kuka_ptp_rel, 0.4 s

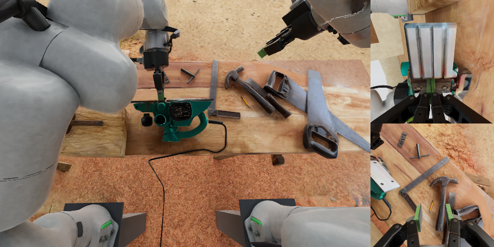R joints 1 -15 -4 -142 29 140 -68, 512 -270 273, 30 33 -90, 73 -68 0, 45. L joints -29 52 17 -74 -27 66 -96, 441 78 99, -86 -4 -51, 51 -5 -86, 0. Camera 68 5 694, 40 -3 -91, -2 -100 2

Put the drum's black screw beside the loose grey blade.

R: GRIP(44.7)
L: PTP_REL {A1 -0.01, A2 0.10, A3 -0.16, A4 0.19, A5 -0.08, A6 0.01, A7 -0.23}
